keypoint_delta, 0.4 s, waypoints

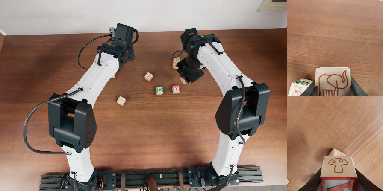R 183 692 345, 0 100 0, 59 0 -81, 29. L -103 645 448, -10 79 60, 99 -1 17, 29. Camera 789, -1 93 35, 100 1 0

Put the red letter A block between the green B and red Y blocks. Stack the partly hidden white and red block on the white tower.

R437510469523500482468500521 L420517453500504487557503506
